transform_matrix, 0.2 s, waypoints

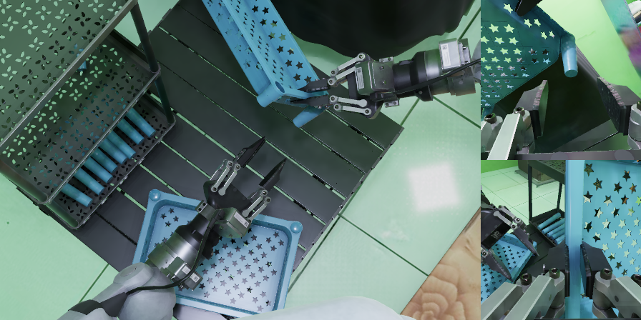R 409 -117 320, 13 92 -38, 99 -8 14, 12. L 355 -71 228, 63 -78 3, -68 -56 -47, 44. Camera 102 25 1334, 22 -4 -97, -19 -98 0
right matrix: -0.100 0.986 0.131 0.409 0.392 -0.082 0.916 -0.117 0.914 0.143 -0.379 0.320; gripper: 0.012
left matrix: -0.385 -0.676 0.628 0.355 -0.277 -0.565 -0.778 -0.071 0.880 -0.473 0.030 0.228; gripper: 0.044

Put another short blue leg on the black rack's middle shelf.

right matrix: -0.100 0.986 0.131 0.409 0.392 -0.082 0.916 -0.117 0.915 0.144 -0.378 0.320; gripper: 0.000
left matrix: -0.386 -0.677 0.627 0.367 -0.276 -0.564 -0.778 -0.088 0.880 -0.473 0.030 0.229; gripper: 0.045
